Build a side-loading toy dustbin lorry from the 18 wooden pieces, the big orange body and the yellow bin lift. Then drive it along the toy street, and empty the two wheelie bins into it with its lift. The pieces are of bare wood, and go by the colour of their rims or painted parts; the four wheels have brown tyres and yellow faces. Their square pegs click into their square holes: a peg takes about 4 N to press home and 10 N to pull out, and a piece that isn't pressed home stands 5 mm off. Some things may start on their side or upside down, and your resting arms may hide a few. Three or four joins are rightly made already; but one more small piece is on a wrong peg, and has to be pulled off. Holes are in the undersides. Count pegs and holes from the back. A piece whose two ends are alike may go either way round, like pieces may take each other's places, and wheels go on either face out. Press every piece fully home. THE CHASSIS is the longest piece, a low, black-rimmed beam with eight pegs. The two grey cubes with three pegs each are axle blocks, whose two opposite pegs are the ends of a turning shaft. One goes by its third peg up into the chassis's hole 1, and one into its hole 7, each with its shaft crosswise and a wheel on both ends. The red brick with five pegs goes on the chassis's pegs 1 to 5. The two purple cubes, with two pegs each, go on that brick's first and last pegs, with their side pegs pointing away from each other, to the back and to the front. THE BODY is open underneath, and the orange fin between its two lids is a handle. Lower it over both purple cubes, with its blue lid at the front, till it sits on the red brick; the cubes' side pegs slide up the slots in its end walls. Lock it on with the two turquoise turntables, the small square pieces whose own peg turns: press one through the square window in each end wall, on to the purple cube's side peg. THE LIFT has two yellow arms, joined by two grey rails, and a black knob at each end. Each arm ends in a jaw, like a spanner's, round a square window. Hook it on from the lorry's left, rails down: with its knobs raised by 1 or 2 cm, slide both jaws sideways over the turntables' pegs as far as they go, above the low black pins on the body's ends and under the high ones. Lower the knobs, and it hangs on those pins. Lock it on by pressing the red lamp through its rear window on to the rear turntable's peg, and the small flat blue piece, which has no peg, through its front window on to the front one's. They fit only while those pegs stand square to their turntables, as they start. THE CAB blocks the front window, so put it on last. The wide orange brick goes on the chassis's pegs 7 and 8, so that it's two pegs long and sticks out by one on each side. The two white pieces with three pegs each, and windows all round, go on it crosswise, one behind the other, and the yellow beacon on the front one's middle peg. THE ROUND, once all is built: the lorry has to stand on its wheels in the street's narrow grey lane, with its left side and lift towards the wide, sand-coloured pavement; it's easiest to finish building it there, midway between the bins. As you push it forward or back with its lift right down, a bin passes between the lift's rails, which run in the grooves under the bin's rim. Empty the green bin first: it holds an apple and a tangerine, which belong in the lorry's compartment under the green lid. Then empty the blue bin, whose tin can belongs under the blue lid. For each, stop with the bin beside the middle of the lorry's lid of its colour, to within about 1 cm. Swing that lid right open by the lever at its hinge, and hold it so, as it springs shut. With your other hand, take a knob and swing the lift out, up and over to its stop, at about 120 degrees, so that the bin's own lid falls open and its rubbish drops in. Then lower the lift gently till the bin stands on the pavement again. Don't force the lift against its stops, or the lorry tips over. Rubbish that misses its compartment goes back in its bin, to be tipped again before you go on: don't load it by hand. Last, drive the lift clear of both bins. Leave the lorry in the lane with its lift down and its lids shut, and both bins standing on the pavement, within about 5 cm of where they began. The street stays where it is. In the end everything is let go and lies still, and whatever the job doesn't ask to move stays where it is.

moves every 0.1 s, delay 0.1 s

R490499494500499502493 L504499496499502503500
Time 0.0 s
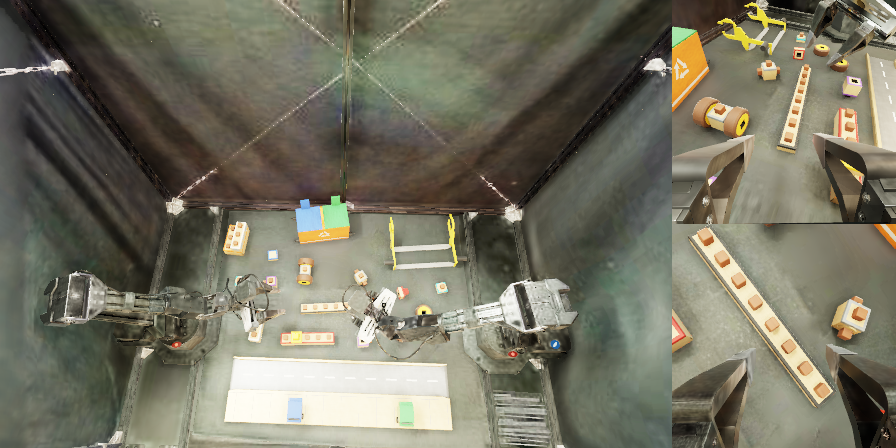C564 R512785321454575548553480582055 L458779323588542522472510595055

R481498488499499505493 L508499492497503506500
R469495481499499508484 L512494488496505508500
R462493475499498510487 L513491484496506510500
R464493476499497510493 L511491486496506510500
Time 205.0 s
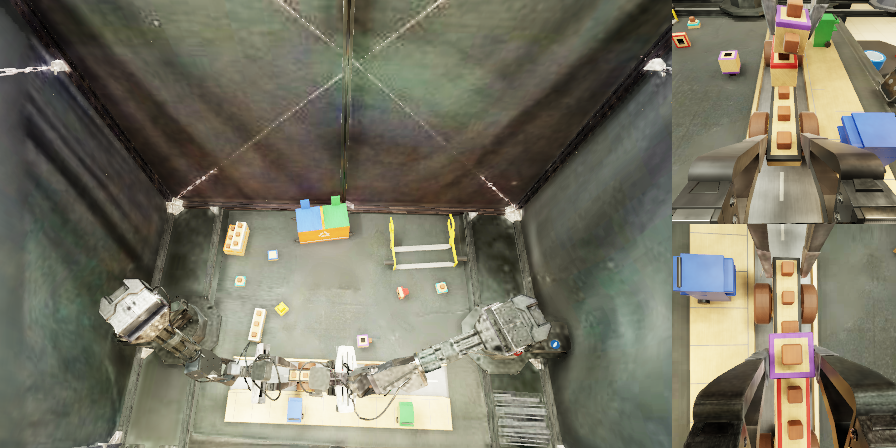C564 R488777271446583510500488599031 L469791273590544498502501600031

R505514517502503497490 L498500492500503499490
R505511520502503497490 L497501491500504500490
R505510515501502498490 L497500491500504500490
R504508516501503498490 L497500491500504500490
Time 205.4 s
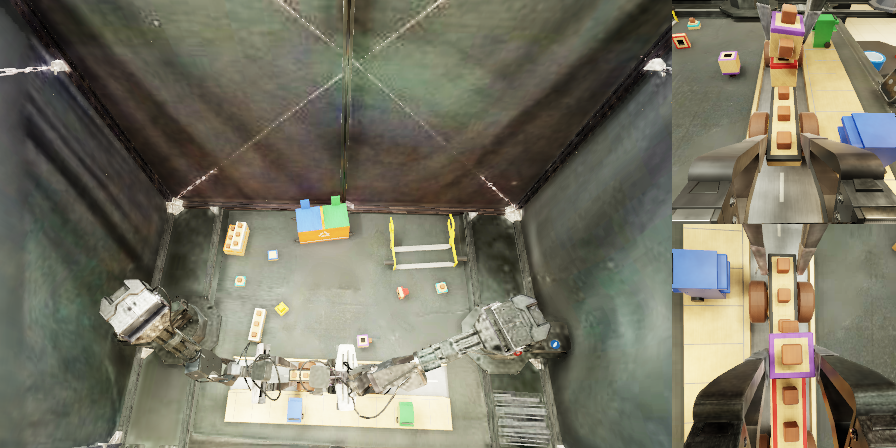C564 R489778272446584510500488599031 L470791273590544498502501600031

R507510512501502497490 L496501492500504500490
R507509510501502497490 L496502493500503501490
R510511505501502496490 L495503497
R511510500500501497490 L495506501501501502490
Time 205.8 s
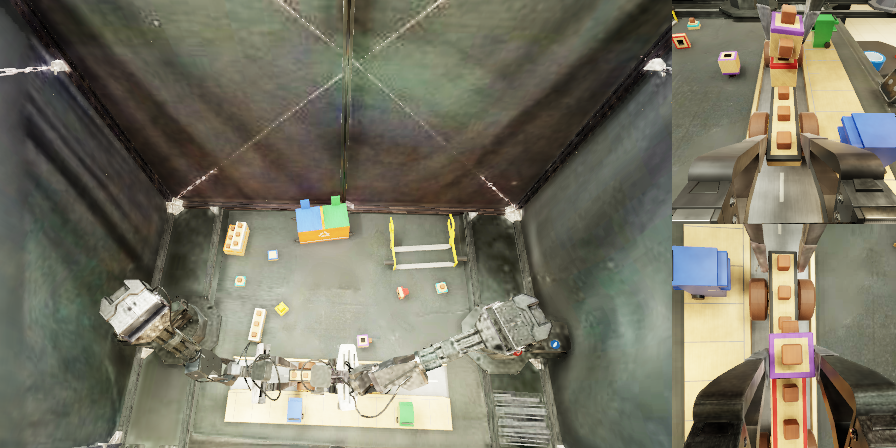C564 R489778272446584510500488599031 L470791273590544497502501600031

R510509500 L496504499
R509509502500501497490 L495505500
R509511505501502496490 L495505498
R508511507501502496490 L495504497500502501490
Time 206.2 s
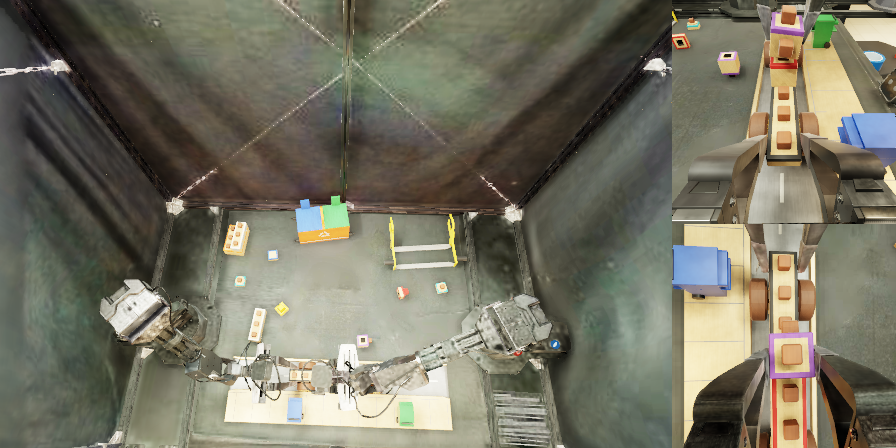C564 R490778272446583510500488599031 L470791273590544497502501600031

R508512507501502496490 L495504497
R508511506501502496490 L494504497
R506509505497502501490 L496502497
R504509505493502505490 L497501498500501501490
R506513505492502506490 L498501499
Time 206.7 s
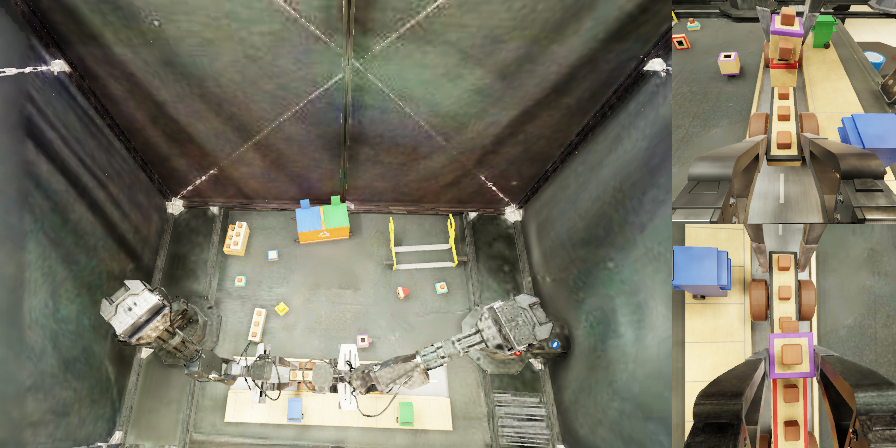C564 R490779272443582507501492600031 L470791273590543497502501600031

R508518504493502505490 L498502502500500501490
R510523503498501502490 L498502501
R511525503502501499490 L498502501
R512525502504500497490 L498502502
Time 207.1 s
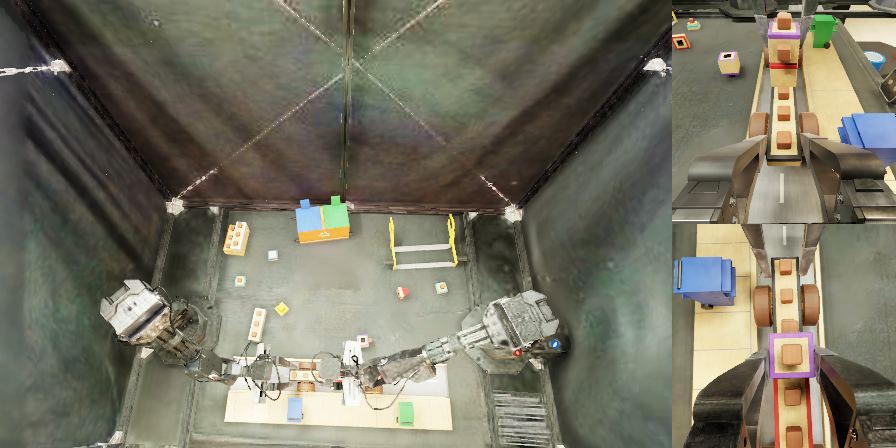C564 R490780272436577503503498600031 L470791273590544497502501600031

R512524504500500496490 L498502501
R513526506496501494490 L498502502
R513525507496502493490 L498502501
R512525505498502489490 L498502502
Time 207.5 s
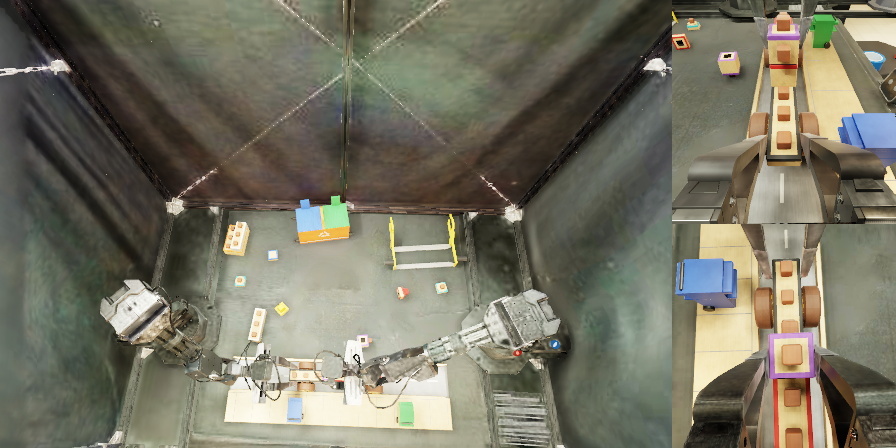C564 R490780272435576500502501600031 L470791273590544497502501600031

R510525504499502485490 L498502501
R511524503502502489490 L498502500
R513525503504502494490 L498501500
R513524502504501495490 L497501501
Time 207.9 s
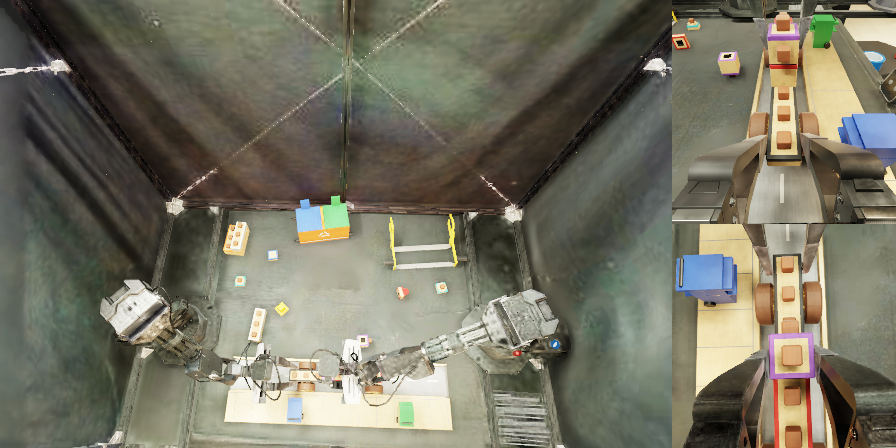C564 R490780272438578501502501600031 L470791273590544497502501600031

R511523504503501495490 L498501501
R512524504503501493490 L497502501
R512525503502501493490 L498501501
R512524503502501493490 L498501501
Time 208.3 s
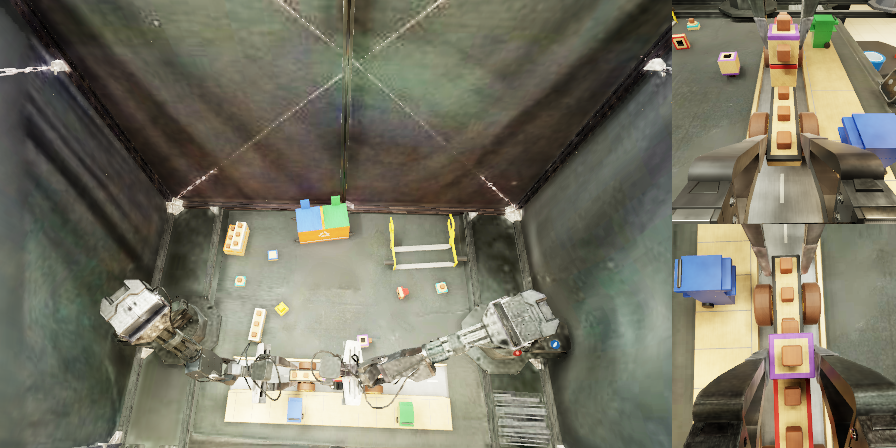C564 R490781272437578501502500600031 L470791273590544497502501600031

R511523503502501494490 L497502501
R512524503502501493490 L498501501
R512525504502501493490 L498501500
R512524503502501493490 L498501501
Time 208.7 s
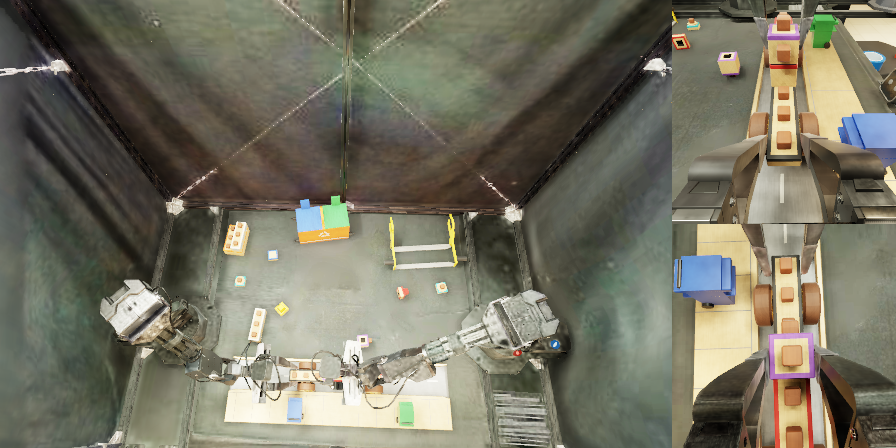C564 R490781272437578502503500600031 L470791273590544497502501600031

R512523503502501493490 L498502501
R512524504502501493490 L498502502
R513525503502501493490 L498502501
R512524503501501493490 L498502501
R512525504502500493490 L498501501
R512524503502501493490 L498502501
R512524503502501493490 L498501500
R512523502502500494490 L498501501
R512524503502501493490 L497502501
R512524504502501493490 L497503501
R512524503502500493490 L497502501
R512524503502500493490 L498501501
R512523503502501494490 L498501501
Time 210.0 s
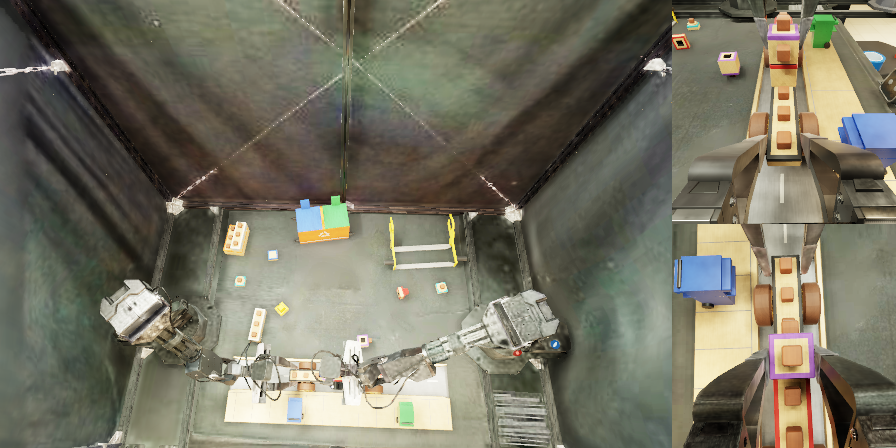C564 R490781272437578502502500600031 L470791273590544497503501600031

R512524502502501493490 L498502501
R511524502502500493490 L498502501
R512523503502500493490 L497502502
R511528507502502492490 L497502501
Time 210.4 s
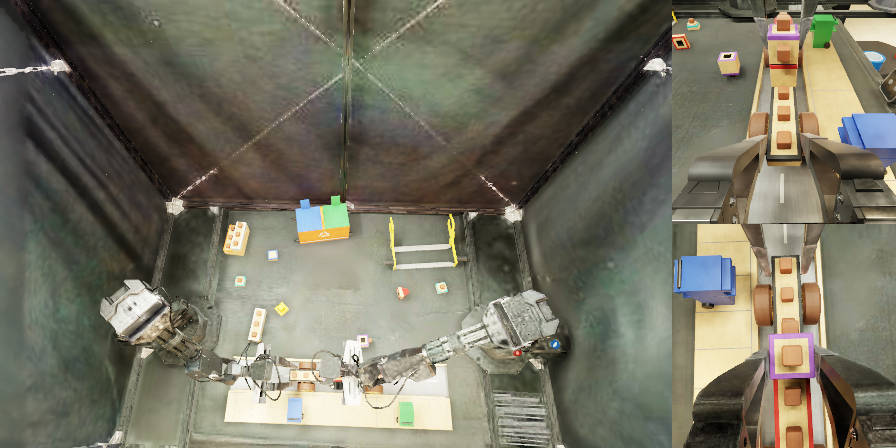C564 R490781272437578502502500600031 L470791273590544497503501600031

R511530510502502492490 L497502502
R510531512502503492490 L497503501
R511531510502502492490 L497502501
R510529509501502492490 L498501501
R509528508499502491490 L497502501
R509527507502502491490 L497502501
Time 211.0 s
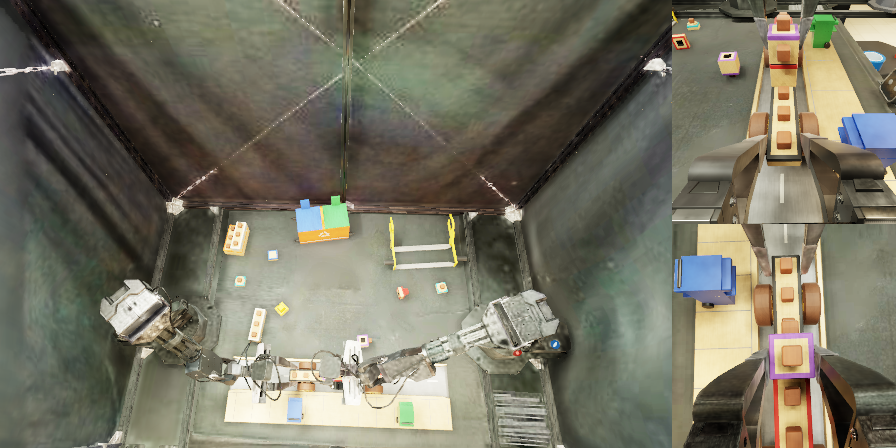C564 R490781272438578501502500600031 L470791273590544497502501600031

R510528507506503491490 L497502501
R511528508504502495490 L498502501
R511528510502502498490 L497502501
R510528510501502495490 L498502501
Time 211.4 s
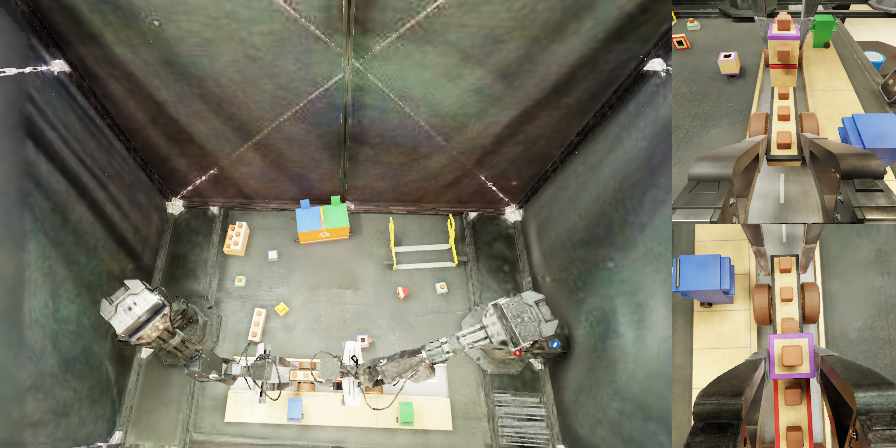C564 R490780272436577502503499600031 L470791273590544497503501600031

R508528509501501491490 L498502501
R509528509502501491490 L498502502
R509528509502502492490 L498501501
R509528510502503492490 L498501501
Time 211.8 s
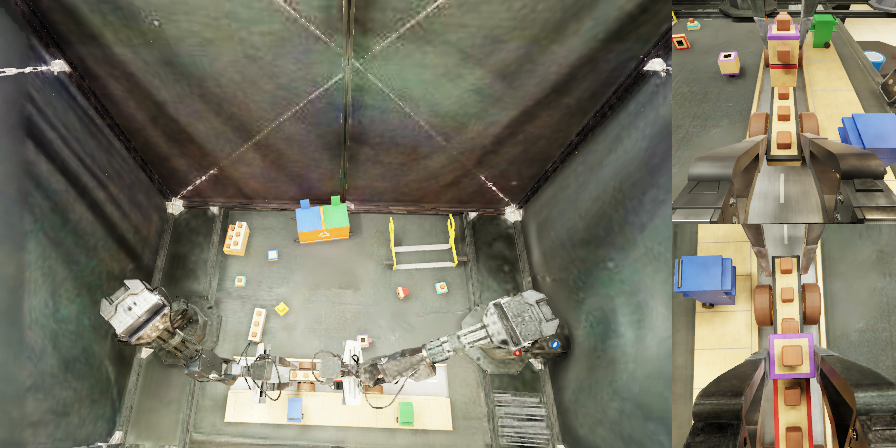C564 R490781272437578501502500600031 L470791273590544497502501600031

R509528510502503492490 L498501500
R509528509502502492490 L498501502
R510528509502502493490 L498501502
R509528510502502493490 L497503501
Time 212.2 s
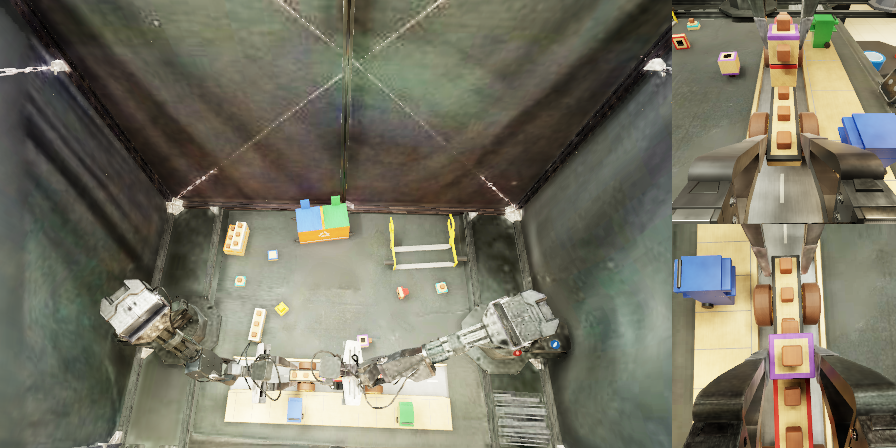C564 R490781272437578502502500600031 L470791273590544497502501600031

R509528509502502493490 L498501501
R509527509502502493490 L498502501
R510528509502502493490 L498501501
R509529509502502493490 L498502501
R509528510502502493490 L498502502
R509527508502502493490 L498501501
R509527509502502493490 L498502501
R509527509502502493490 L498501501
R509528511502502493490 L498501501
R509529510502502493490 L497502501
R509528509502502493490 L498502501
R505514504501501496490 L498502501
R501500499500499500490 L498501501
R500499499 L498501501
R501501500500500500517 L497502502500500501520
R500500501500500500517 L498501500499500500520
R501501501500500500515 L498501502500499500517
R501502502 L499499502
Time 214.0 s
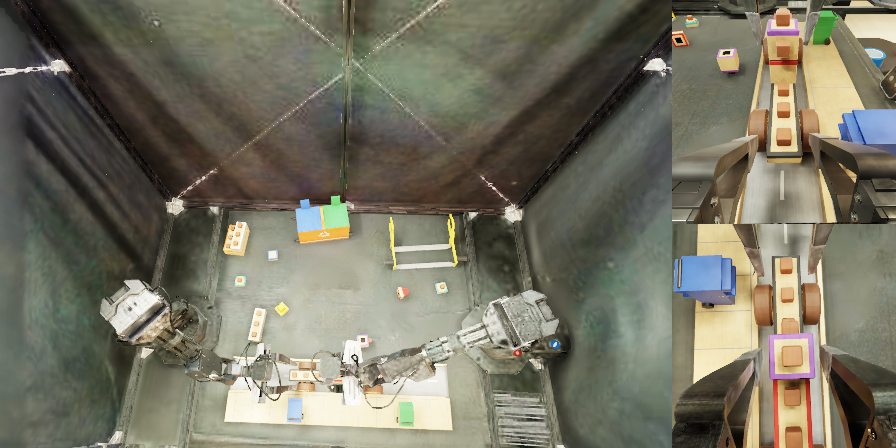C564 R490780272437578501502500600047 L469793273589545498502501600050

R501502501 L499498500
L500498499
L500498500
L500497499
L500497499
R501501501 L500496499
R501501501 L501496499
R499490502 L490490498
R497479505 L481484499500502499500
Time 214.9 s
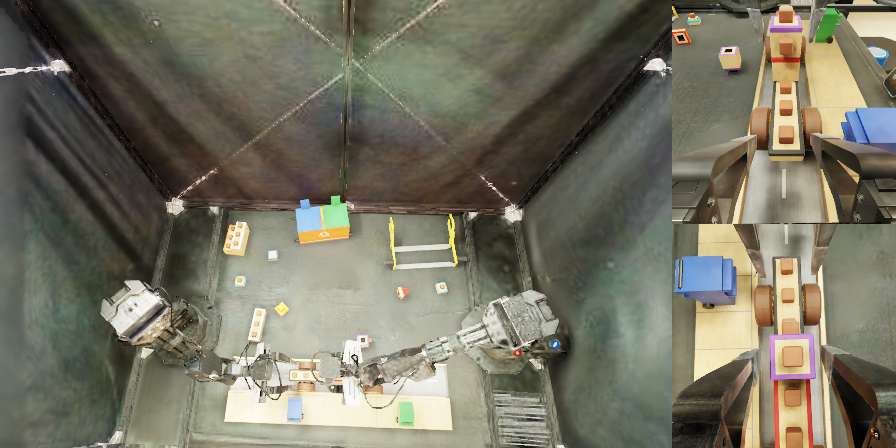C564 R490780272438578501502500600047 L468793274589545499501500600050

R506476504506499501500 L477472497
R517479505512498502500 L478465498
R525485505516497503500 L496464502496494498500
R530492502518495502500 L513466505494488497500
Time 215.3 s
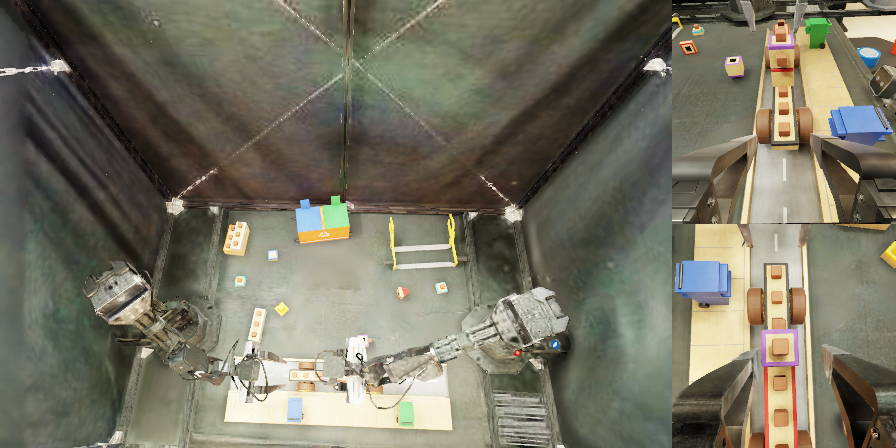C564 R494772274436576509501489599047 L462783273589545498503498600050

R524498503515496501500 L519473504494488497500
R525497506516496502500 L526476508494485496500
R530496508519496502500 L532477511494481496500
R533493507521495503500 L537477513494478496500
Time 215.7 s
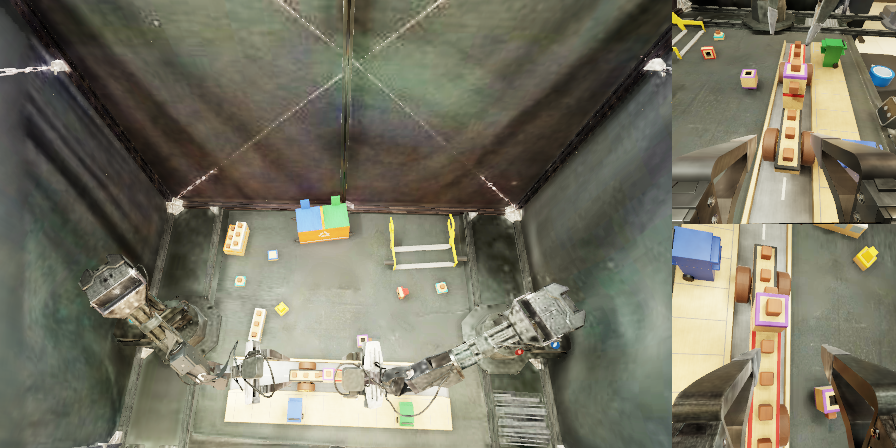C564 R504770276433571520496469595047 L469776275589544511486504599050

R535494506522495503500 L537477513494478495500
R535494507523495503500 L537476513494478495500
R535494509523495503500 L537476513494478495500
R534494508523495503500 L535478514494478496500
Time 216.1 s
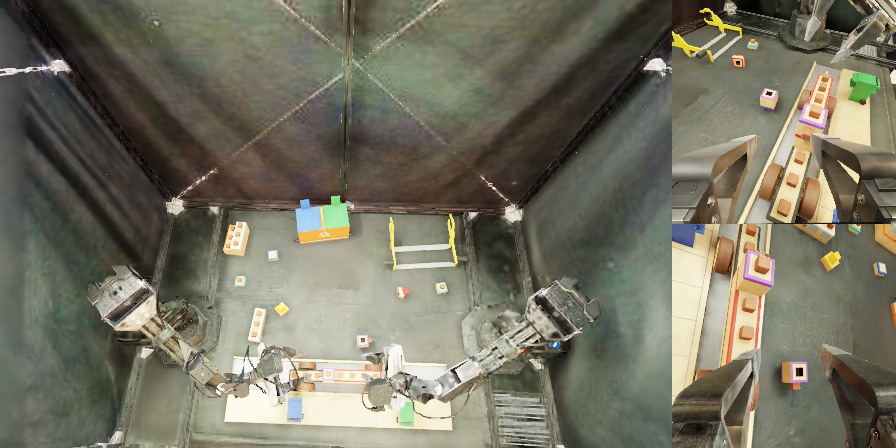C564 R516766277428561533492446584047 L481770279585542531461510592050

R535495509523496503500 L532481515493478497500
R535494508523496503500 L528485517493478499500
R534493509523496504500 L526488516492479500500
R534493508523496504500 L524491516492479500500
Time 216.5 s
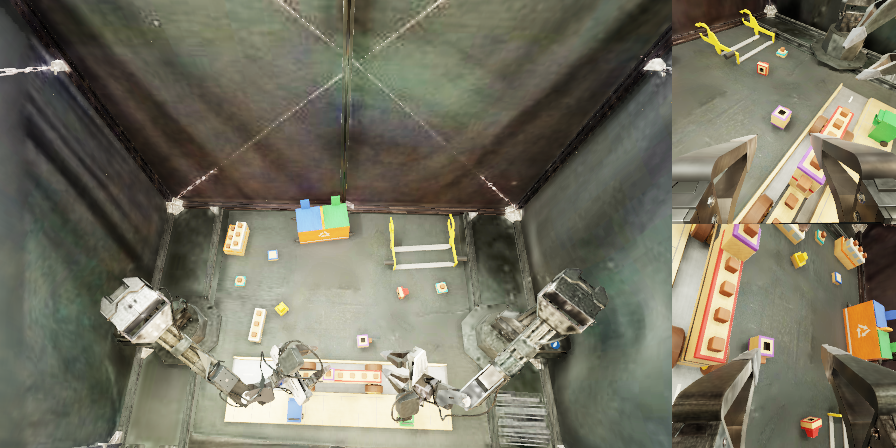C564 R529762279423548542490426566047 L491767284574546548440516578050

R534492508523496504500 L524491517492479500500
R533492508523496504500 L523490518492479500500
R533493507523496504500 L523490517492479500500
R527494506519497503500 L522492515491480501500
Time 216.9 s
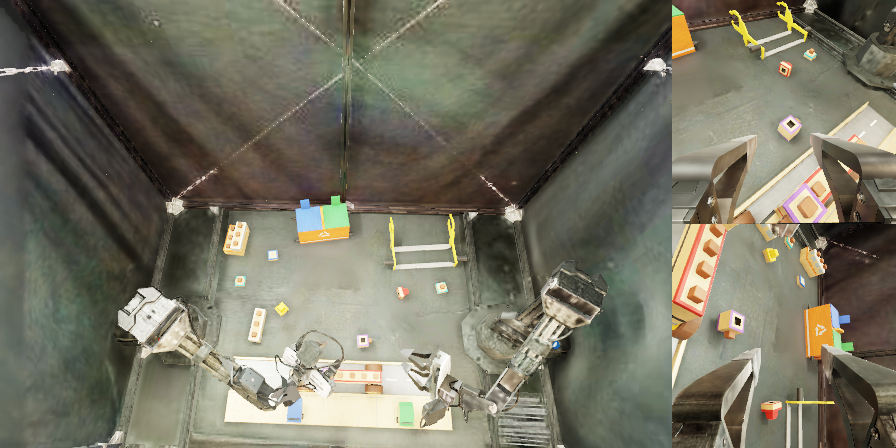C564 R541759281418533547491412546047 L498768289559553561422519559050

R521496505516497502500 L521494515490480502500
R511498504510499501500 L519497513488481503500
R504500503507500501500 L517499512487482504500
R501502502505501500500 L517500511487483504500
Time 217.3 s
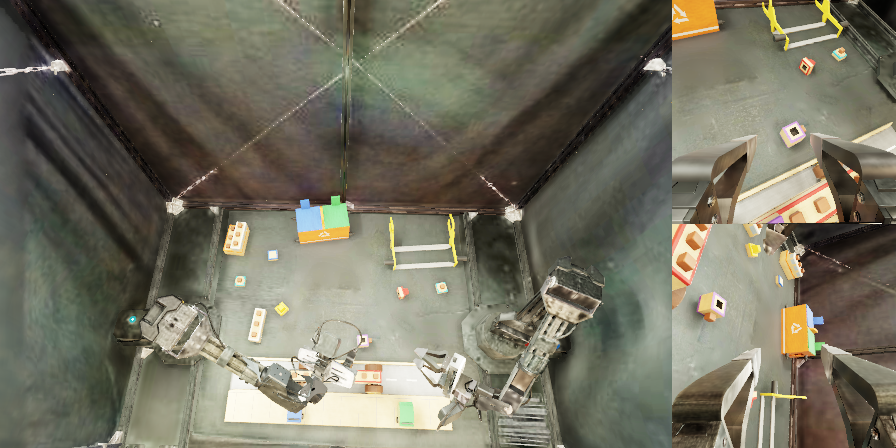C564 R546757282416526548492407536047 L504770292540565564409519538050

R500503501504500500500 L517501511487483504500
R500503501504500500500 L516501509486483505500
R500503501504500500500 L517499508485484504500
R500503500504500500500 L517498507484486504500
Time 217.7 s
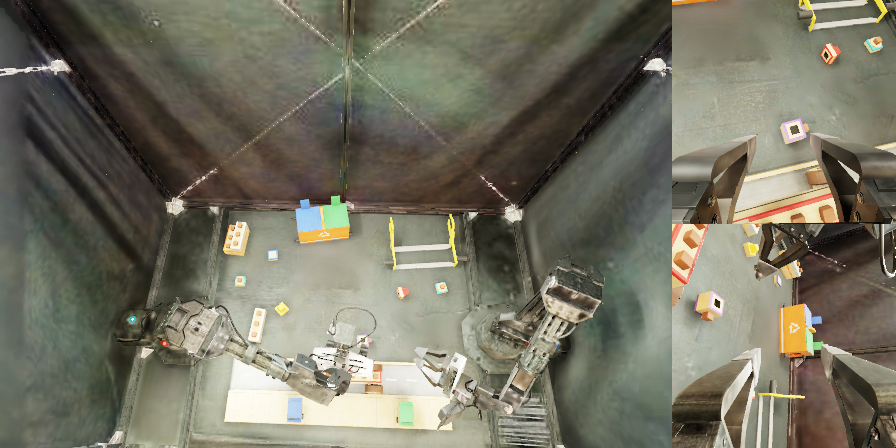C564 R546757282416526549492407536047 L509775294522578559402514517050

R500503501504500500500 L518498505483488504500
R500503501504501500500 L518499503482490504500
R500503501503501500500 L517500503481490504500
R500503500504500500500 L517498502481490503505
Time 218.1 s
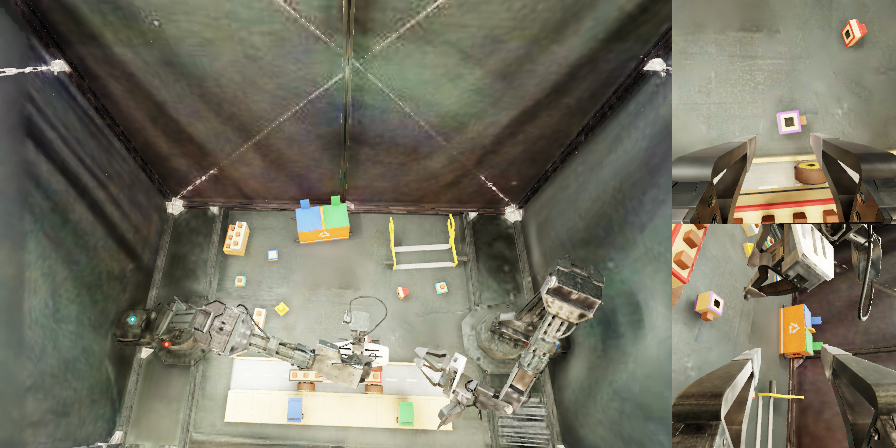C564 R546757283416525549492407536047 L514780294507590542400506503050

R500503500504500500500 L517498503481490504505
R500503500503501500500 L512503502487493501500
R501503501503500500500 L507507504493496499500
R501503501503500500500 L504507502497498498500
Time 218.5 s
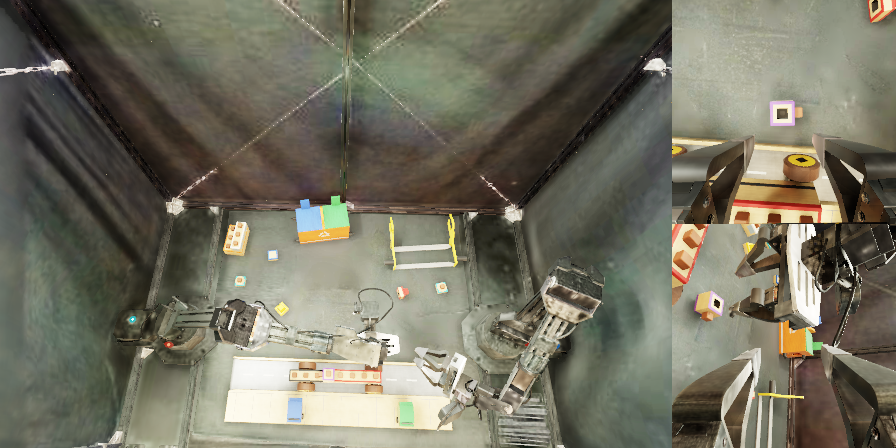C564 R546757283416525549492407536047 L518785294499596527400500494054

R500503500504500500500 L503506502
R500503500503500500500 L502501503
R500502500504500500500 L502499505500498498500
R500503500503500500500 L501498505500498497500
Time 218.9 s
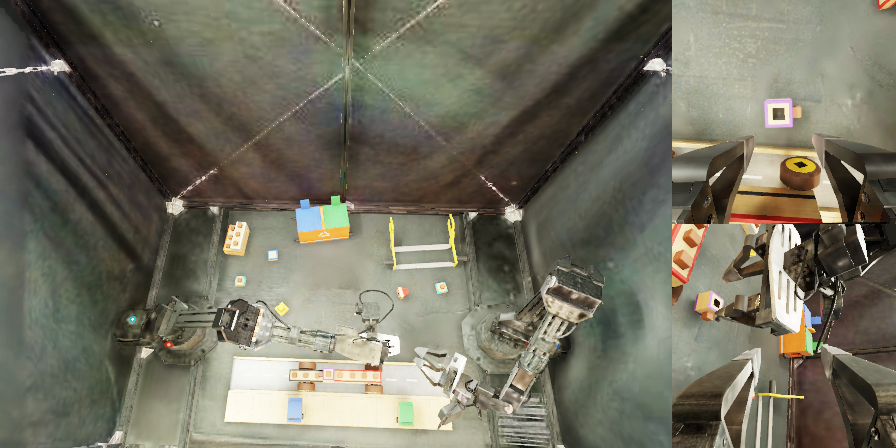C564 R546757283416525548492407536047 L518790293498597525400499495054

R500503500503501500500 L501498507500498497500
R500503500504500500500 L503496508500497497500
R500502501503501500500 L503494507500497497500
R500503500504500499500 L502495508500497497500
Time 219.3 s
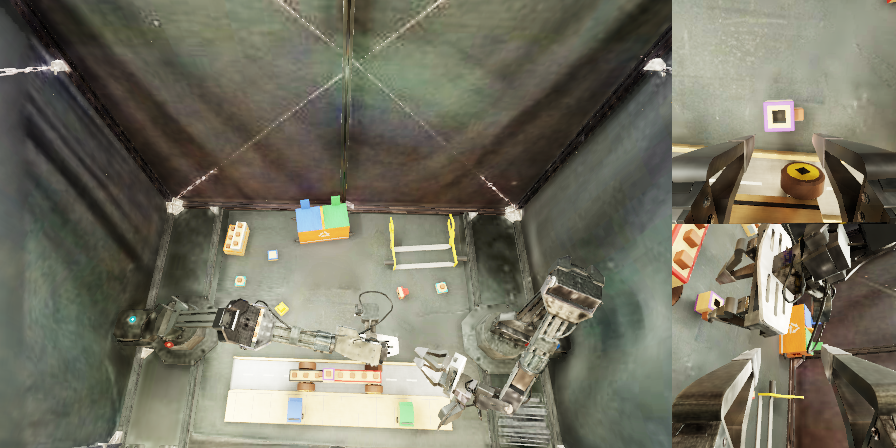C564 R546757283416526548492407536047 L518793294498597525400499495054

R500502500503500500500 L502494506500498497500
R500502500503500500500 L502492506501498497500
R500502500503501500500 L502490505501498497500
R500502500503501500500 L502489506501498498500
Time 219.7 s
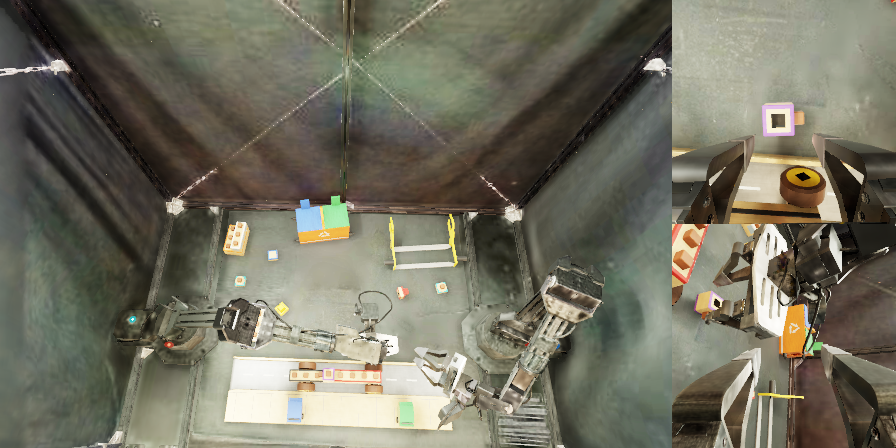C564 R546757283416526548492407536047 L518795294498597525400499495054

R500502500503501500500 L502488505500498497500
R500503500504500500500 L503486505500498497500
R500503500504500500500 L503486504500498497500
R500502500504500500500 L503486504500498497500
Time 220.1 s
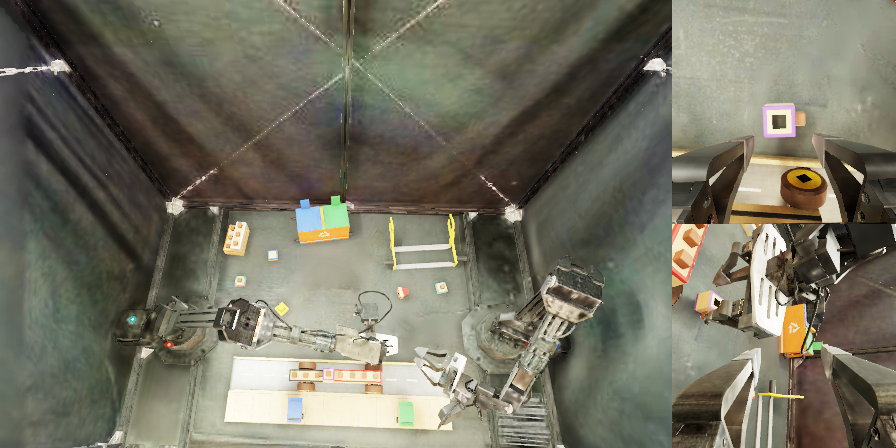C564 R546757283416526548492407536047 L517795295497597525400499495054

R500504501504501499500 L503486505500497497500
R500503500503500500500 L504486505500498497500
R500503500503501500500 L504486504500498497500
R500503499504500500500 L504485504500498496500
R500502500503501500500 L505486505500498496500
R500503500503500500500 L505484505501498496500
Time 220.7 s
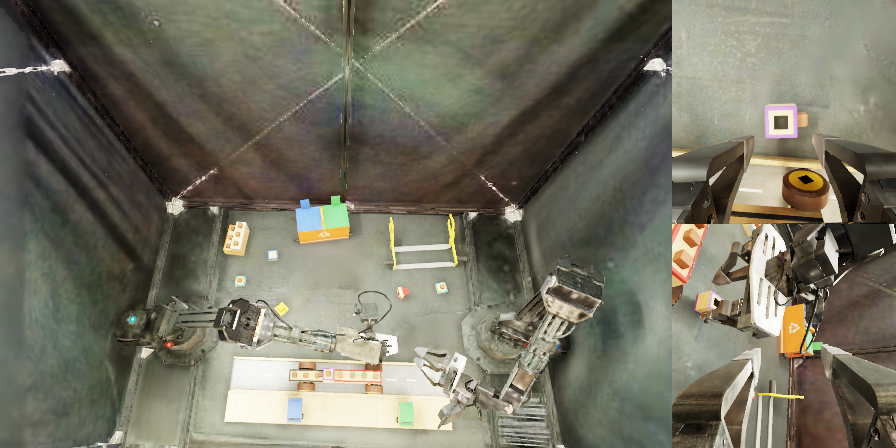C564 R546757283416526548492407536047 L517796295497597525400498495054

R500502500503500500500 L504485505501498497500
R500503500504500500500 L504485505500498496500
R500503500503501500500 L504486505500498496500
R500502500503500500500 L504486505500498496500
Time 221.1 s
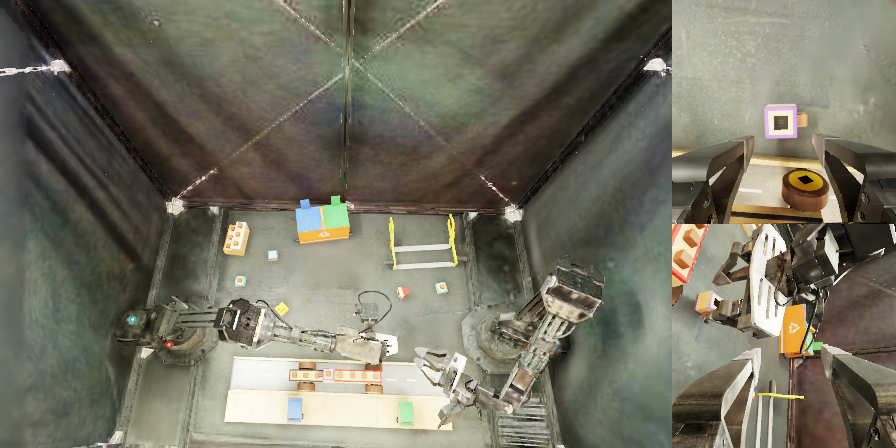C564 R546757283416526548492407536047 L518796295497597525400499495054

R500503500504500500500 L503485505500498497500
R500503500503501500500 L503485505501498497500
R500503500504501499500 L503485504500498497500
R500503500504500500500 L503484504500498496500
R500502500503501500500 L504485505501498496500
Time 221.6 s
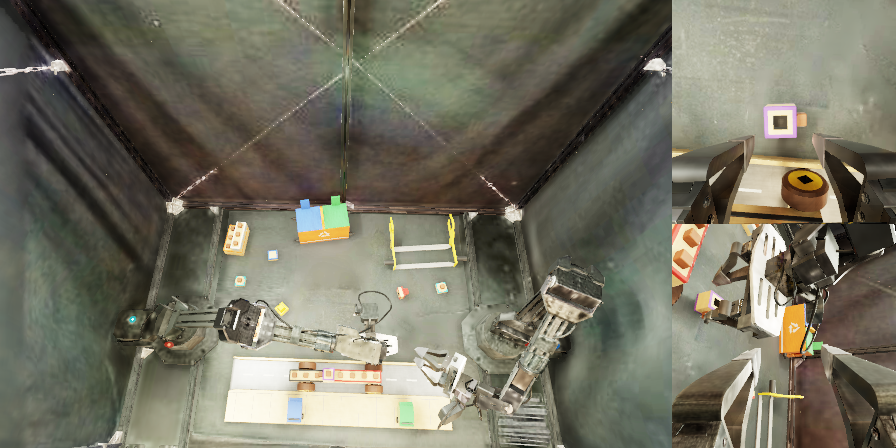C564 R546757283416526549492407536047 L517796295497597525400498495054

R500503500504500500500 L504485505501498496500
R500503500503500500500 L503485506500498497500
R500502500503500500500 L503485504500498497500
R500502500503501500500 L503485505500498497500
R500503500504500500500 L504485505500498496500
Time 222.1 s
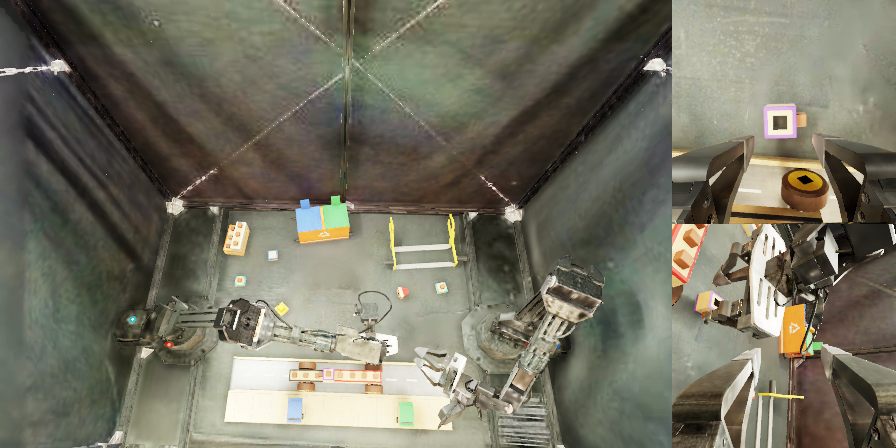C564 R546757283416526548492407536047 L517796295497597525400498495054

R500503499504500500500 L504485504500498496500
R500502500503501500500 L504488508500497496500
R500503500504500500500 L504492513501496495500
R500503500504500500500 L503497516501495496500
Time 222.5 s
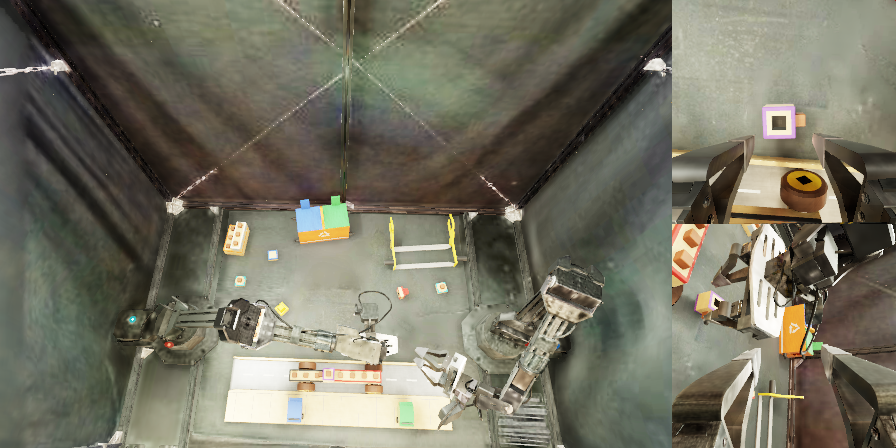C564 R546757283416526548492407536047 L518797295497597525400499494054

R500503500504500500500 L503498515501496496500
R500504501503501500500 L503498511501497496500
R500503500503501500500 L503499509500498497500
R500503500504501500500 L502495509501498497500
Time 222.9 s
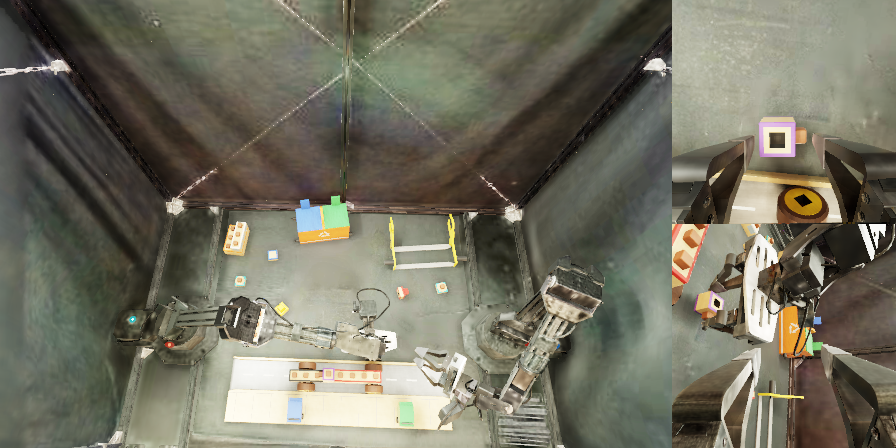C564 R546757283416526548492407536047 L518800298498597525400500492054

R500503500503500500500 L502493506501498498500
R500503500503501500500 L503489506501498497500
R500503500 L503488506500498497500
R500503500503500500500 L503488506500498497460
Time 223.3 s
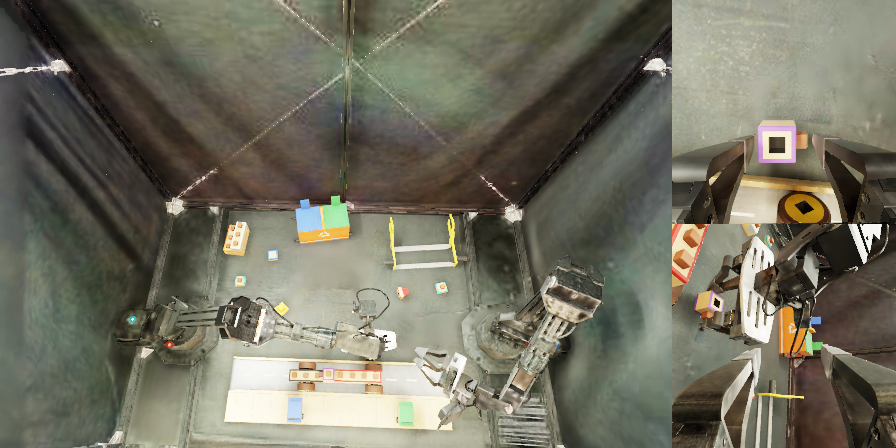C564 R546757283416525548492407535047 L518802298498597525400500492054

R500502500503501500500 L503488505500498497460
R500503500503500500500 L503487505501498497460
R500502500503500500500 L502488506501498498460
R500502500503500500500 L503487505501498497460
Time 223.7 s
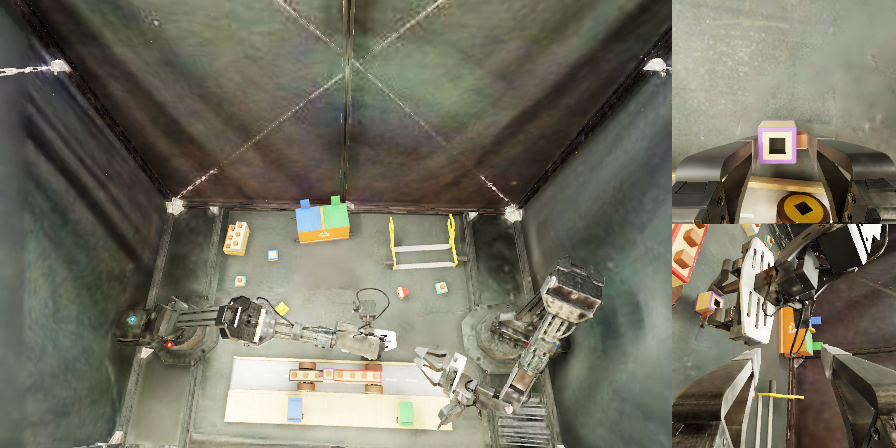C564 R546757283416526548492407535047 L518802298498597525400500492042

R500502500503501500500 L503487506501498497490
R500503500503500500500 L504487505501498497490
R500503501503501500500 L503487504501498497490
R500502500503501500500 L504487504501498497490
R500502500503501500500 L503488504500498497490
R500502500503501500500 L504487504500498497490
R500502500503501500500 L505473504500498496490
R499502500503500500500 L506458503499498495490
R500503500503500500500 L506454503494497493490
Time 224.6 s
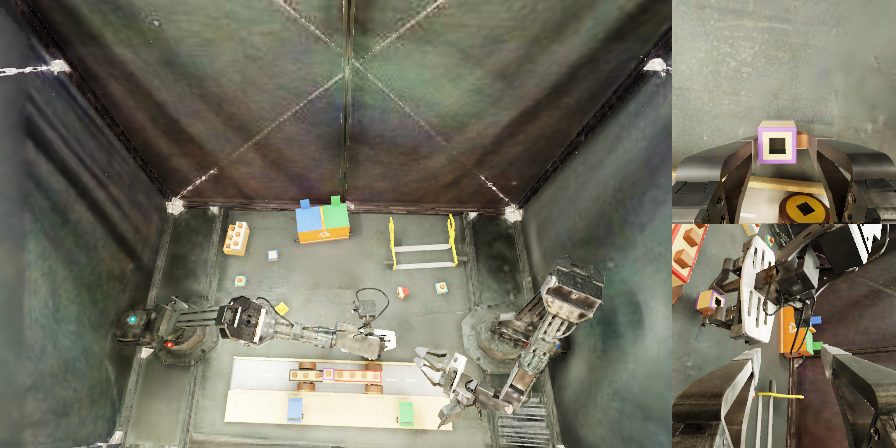C564 R546757283416526548492407536047 L517800298496597525400499491042

R500502500504501500500 L505455505488496492490
R500502500504501500500 L504459507484494490490
R500502500503500500500 L503465509482493489490
R500503499503500500500 L503468507481494489490
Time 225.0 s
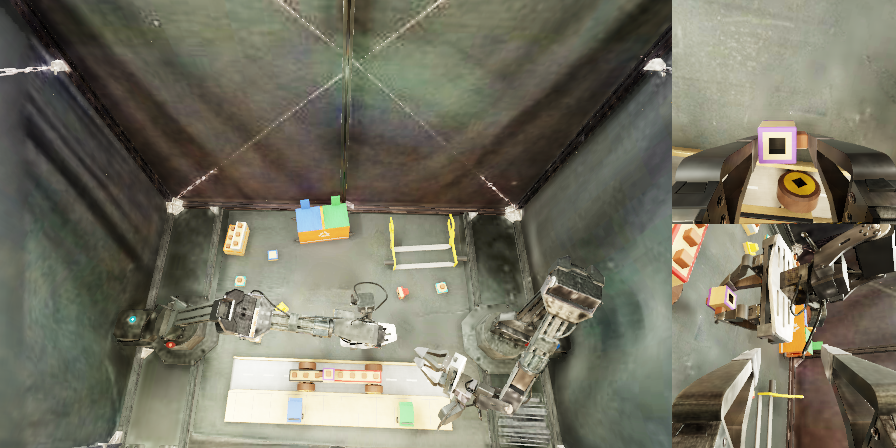C564 R546757283416526549492407535047 L517794298501600508401502487042

R500503500503500500500 L503469505480494489490
R500502500503500500500 L502469504480493489490
R500502500504500500500 L502468503480493489490
R500502500503500500500 L502469504480493489490
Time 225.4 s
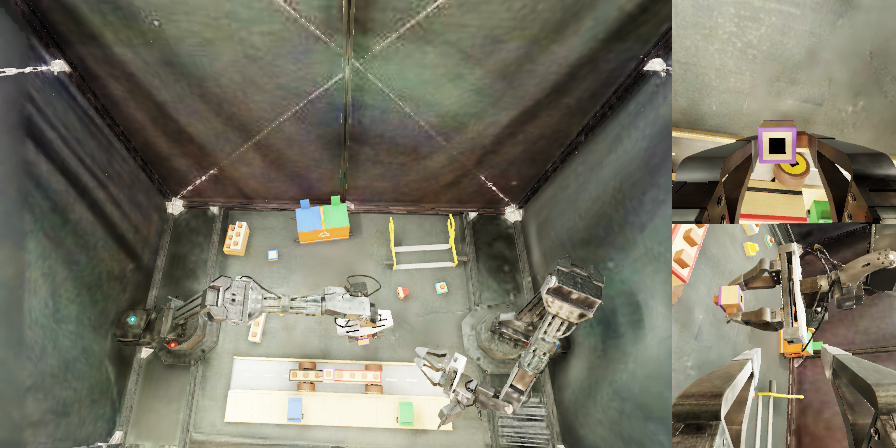C564 R546757283416526549492407536047 L517790298509598484402505480042

R500503501503501500500 L502468504480494490490
R500503500503500500500 L502468504480493490490
R500502500504501500500 L501468503480493490490
R500502500 L502468504480493490490
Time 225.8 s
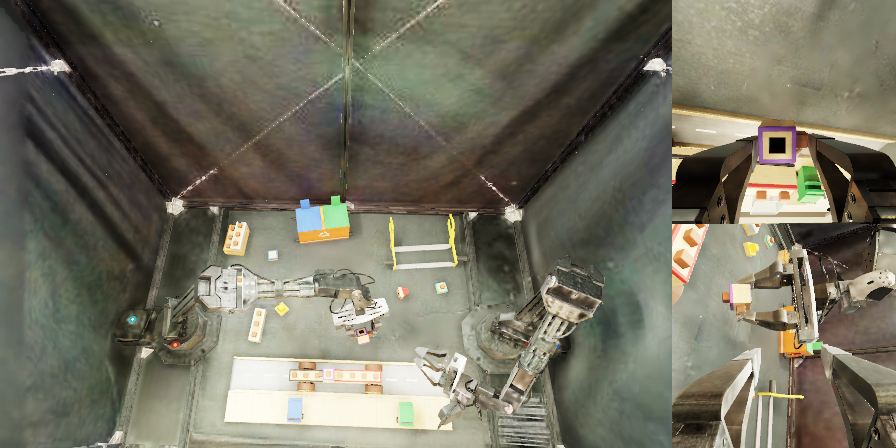C564 R546757283416526549492407536047 L517786299517590461404506472042

R500502500503501500500 L501468505480493490490
R500503500503500500500 L501469505480493490490
R500503499503500500500 L502467503480493490490
R500503500503500500500 L502468504480493490490
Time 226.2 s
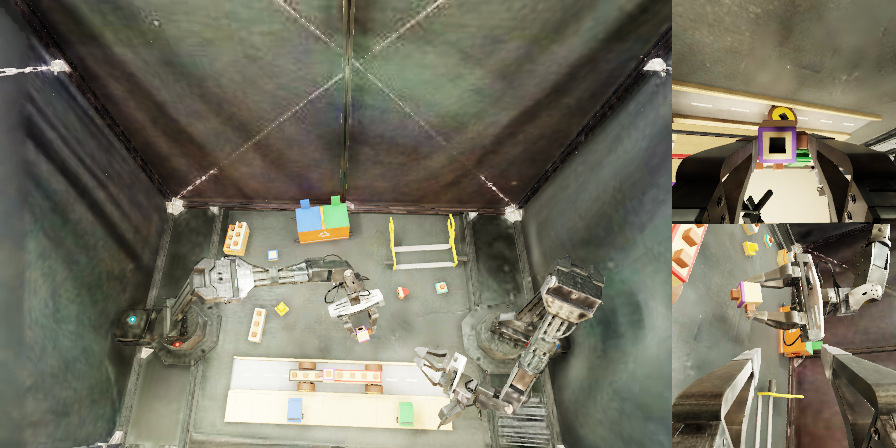C564 R546757283416525549492407535047 L517782299526577441407505465042

R500503500503500500500 L501467504480493491490
R500502499503500500500 L501471505480493492490
R499502499 L500472504479493492490
R500503500503500500500 L500473504479493492490
